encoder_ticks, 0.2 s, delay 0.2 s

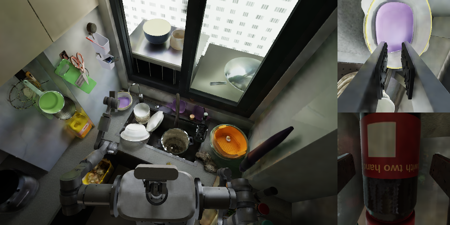R joints 84 -85 -78 -104 -70 120 -91, 14 -655 277, -62 -74 -27, 77 -64 0, 80. L joints -133 -94 101 -70 3 81 -104, 784 403 371, 55 2 -83, 83 2 55, 14. Camera -113 -35 1638, 54 -1 -84, 2 -100 2
3008,1085,1163,869,1249,3418,1010,80,530,980,3203,1247,2080,2971,864,14

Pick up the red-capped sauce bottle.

2978,1103,1190,867,1286,3394,1028,54,530,981,3203,1247,2080,2971,864,12
